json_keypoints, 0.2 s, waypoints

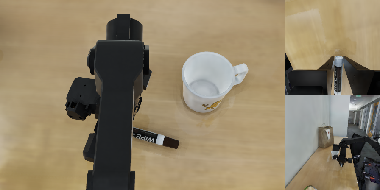R 433 137 33, 0 10 -99, 100 -1 0, 15. Camera 154 8 768, 43 13 -89, 28 -96 0
{"arm": {"points": [433.1, 125.1, 152.5, 415.5, 137.6, 33.1, 450.3, 137.1, 33.0]}}

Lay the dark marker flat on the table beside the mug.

{"arm": {"points": [433.1, 125.4, 150.5, 422.6, 137.7, 31.2, 442.6, 137.5, 31.1]}}
